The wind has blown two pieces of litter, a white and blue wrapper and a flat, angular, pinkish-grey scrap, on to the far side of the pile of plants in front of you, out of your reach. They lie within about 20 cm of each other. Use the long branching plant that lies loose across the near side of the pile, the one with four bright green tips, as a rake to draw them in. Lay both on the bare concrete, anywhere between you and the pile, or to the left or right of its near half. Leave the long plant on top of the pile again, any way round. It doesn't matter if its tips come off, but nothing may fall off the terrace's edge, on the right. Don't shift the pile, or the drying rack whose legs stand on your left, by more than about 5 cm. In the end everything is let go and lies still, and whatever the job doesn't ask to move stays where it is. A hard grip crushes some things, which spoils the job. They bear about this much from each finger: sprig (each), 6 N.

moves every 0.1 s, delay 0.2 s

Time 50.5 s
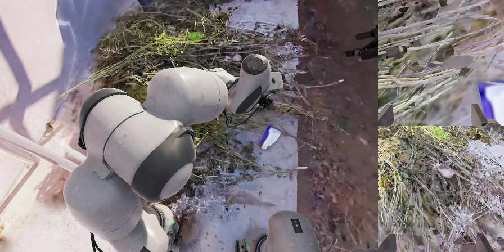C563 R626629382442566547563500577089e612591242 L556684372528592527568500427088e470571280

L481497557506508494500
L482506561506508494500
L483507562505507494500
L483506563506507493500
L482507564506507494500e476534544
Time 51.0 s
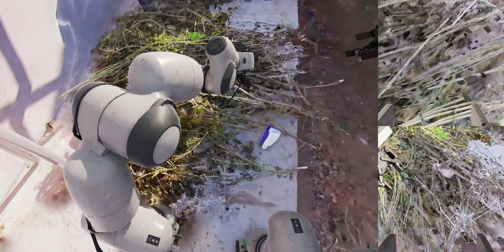C563 R626629382442566547563500577089e612591242 L543683402540586532559503419088e462578293

L482507563506507494500e475539543
L482506564506508494500
L486505556505507494500
L489504548504505494500
L493502533503504496500
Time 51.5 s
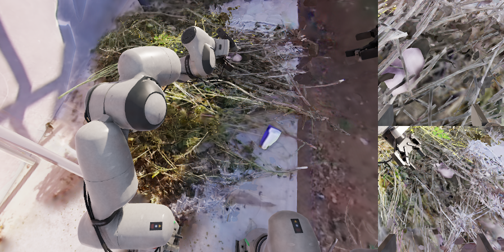C563 R626629382442566547563500577089e612591242 L531687435552578535548507413088e452594311

L495501523502503498500
L498499510
L500499504
hold
hold
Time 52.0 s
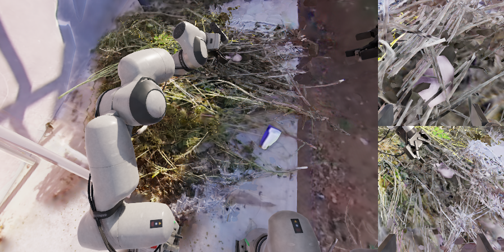C563 R626629382442566547563500577089e612591242 L529688444556575535544508411088e450605318

hold
L504504504
L510508507501499501500
L520515513503499502500
L525519517504499502500
L522520517503500501500
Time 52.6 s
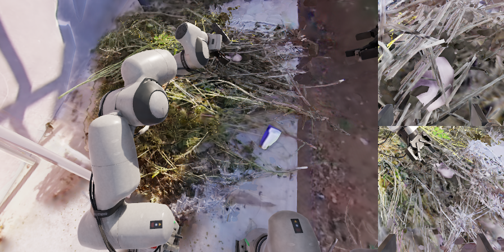C563 R626629382442566547563500577089e612591242 L533691446555575537544511411088e453610319

L516518515502500501500
L511513512
L511512509
L507510507
L504508506
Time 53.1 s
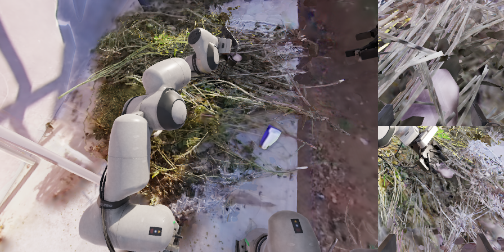C563 R626629382442566547563500577089e612591242 L543700452554574539544514411088e462623321

L501503503
L501502501
L500502500
L500502500
L500502500
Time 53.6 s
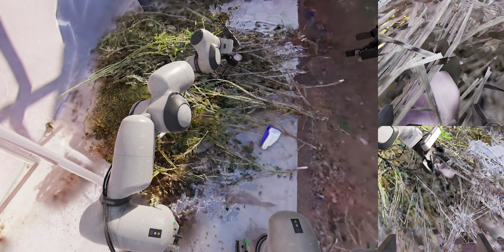C563 R626629382442566547563500577089e612591242 L544701454554574539544514411089e464628322

L500502500
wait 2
L500501500500500500460
L500501500500500500460
L500501500500500500460
L499502499500500501460
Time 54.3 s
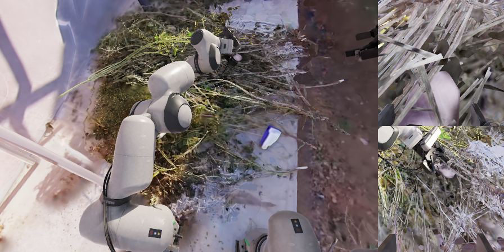C563 R626629382442566547563500577089e612591242 L544701454554574539544514411077e465628322

L500502499500500501460
L500501499500500500460
L500501499499500500460
L500501499499500500460
hold
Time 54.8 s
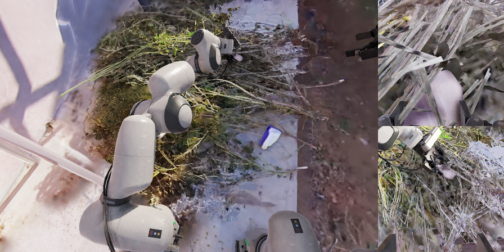C563 R626629382442566547563500577089e612591242 L544702454554575539544515412064e465628322

hold
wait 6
L499495497
L498490494
L496478488
L494468485
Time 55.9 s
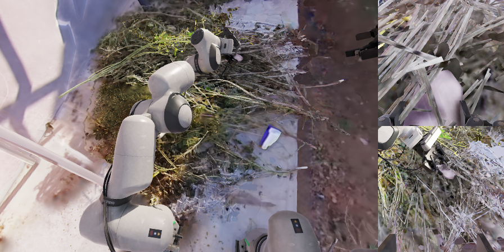C563 R626629382442566547563500577089e612591242 L544701453554575538544514411064e464624321

L496462475500499500490
L498462467500498500490
L503471456499495500490
L505478450498494500490
L509487441498493501490
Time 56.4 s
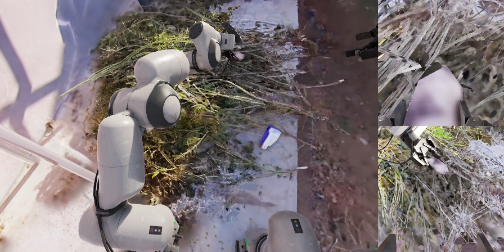C563 R626629382442566547563500577089e612591242 L542685438552576538547512413064e460602313

L511490437498491501490
L512492435497490501490
L512491436497491501490
L510491438497491501490
L511491437497491501490
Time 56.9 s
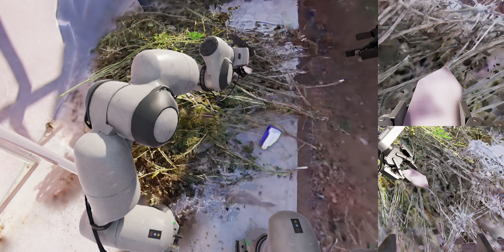C563 R626629382442566547563500577089e612591242 L549682405545580539559507420064e463579295

L512493436497492502490
L513493437497492502490
L512498439498492501490
L513503440498492500490
L514511441499494500490
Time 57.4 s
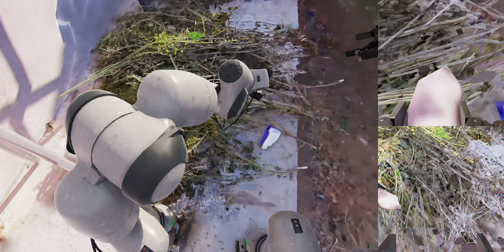C563 R626629382442566547563500577089e612591242 L555681370536585539570503429064e469568273

L516515443499495501490
L516519444499495500490
L517519444499495500490
L517521443499495499490
L518521443499496500490
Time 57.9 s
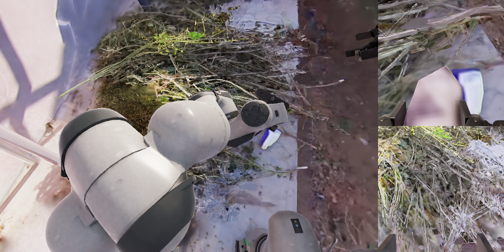C563 R626629382442566547563500577089e612591242 L562692338530587539577501437064e475565259

L517523448499497500490
L516525453499496499490
L514530463499497499490
L514533468
L512533480
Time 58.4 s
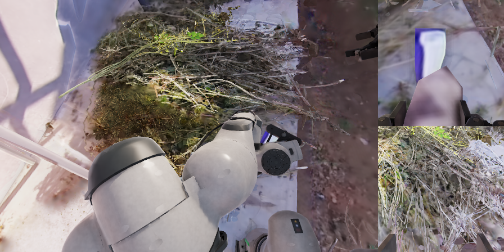C563 R626629382442566547563500577089e612591242 L569706311526588538582501442064e486570247

L512532484
L509528490
L508524493
L507516497
L506512498
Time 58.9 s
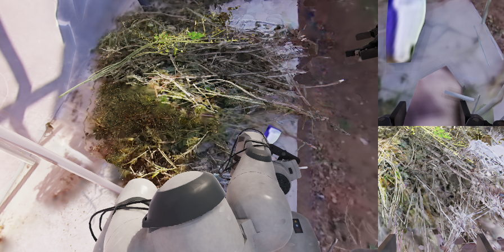C563 R626629382442566547563500577089e612591242 L572724303526589539582501443064e501580238

L506507499
L505505499
L505503499
L504501499
L504500499
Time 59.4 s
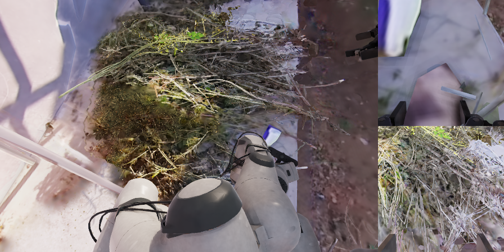C563 R626629382442566547563500577089e612591242 L572728303526588539582501443064e505585237

L504499499
L504499499
L504499499
L503500499
L502500500
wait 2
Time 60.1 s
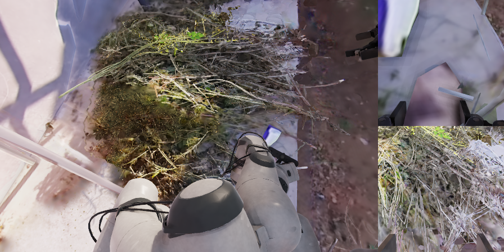C563 R626629382442566547563500577089e612591242 L573728303527588538582500443064e505585237

hold
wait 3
L500499500500500500525
L500499500500500500525
L500499500500500500525
L500500500500500500519
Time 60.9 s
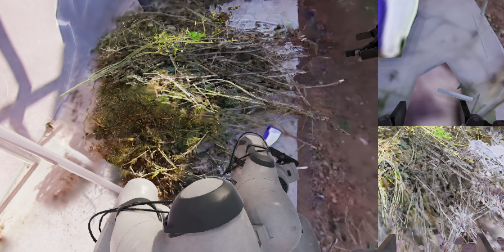C563 R626629382442566547563500577089e612591242 L573728303527588538582500442069e505585237

L499500500500500500511
hold
hold
hold
hold
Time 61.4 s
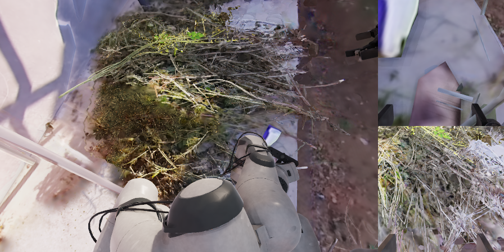C563 R626629382442566547563500577089e612591242 L573728303527588538582500442089e504584237

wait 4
L500494500
L500488500
L499474500
L497465501
L494451501
L491444502
L489445502
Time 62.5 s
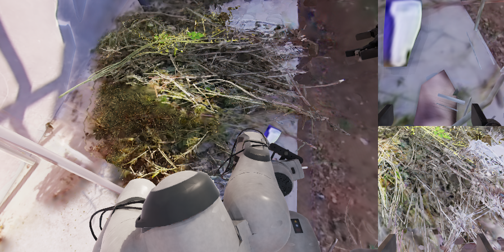C563 R626629382442566547563500577089e612591242 L573713303528588538582499442089e492574240

L488452503
L492467502
L495477501
L498491502
L500497502
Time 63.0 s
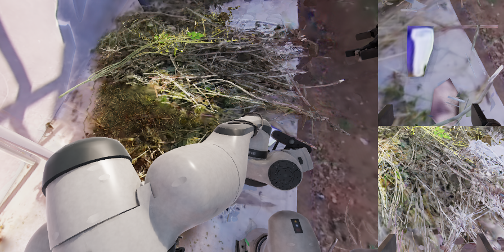C563 R626629382442566547563500577089e612591242 L568691304528588538581499442089e470562247

hold
hold
L501499501
L501499502
L501499502
hold
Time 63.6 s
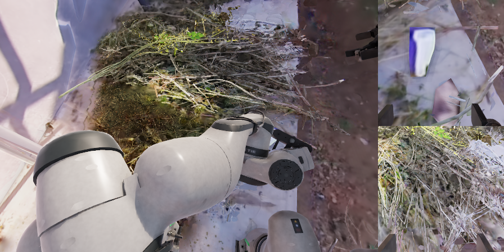C563 R626629382442566547563500577089e612591242 L568690304527588538582499442089e467561249

hold
hold
hold
hold
hold
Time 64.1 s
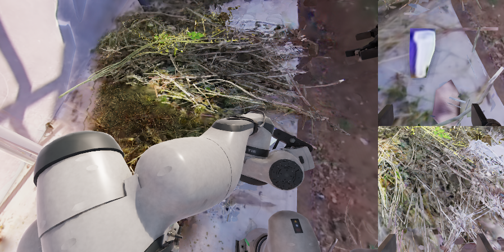C563 R626629382442566547563500577089e612591242 L568690305527588538582500442089e467561249

hold
hold
hold
hold
hold
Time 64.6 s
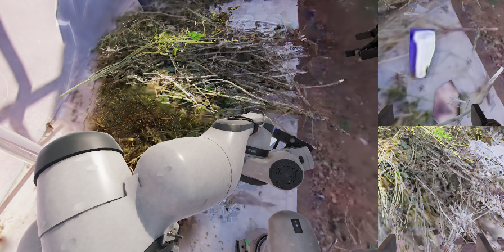C563 R626629382442566547563500577089e612591242 L568690305527588538582500442089e467561249

hold
hold
hold
hold
hold
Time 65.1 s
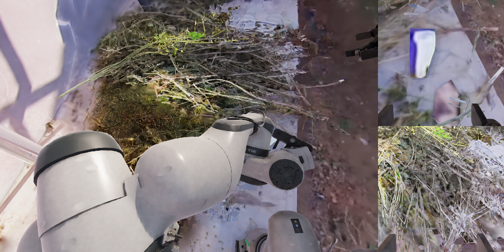C563 R626629382442566547563500577089e612591242 L568690305527588538582500442089e467561249

done
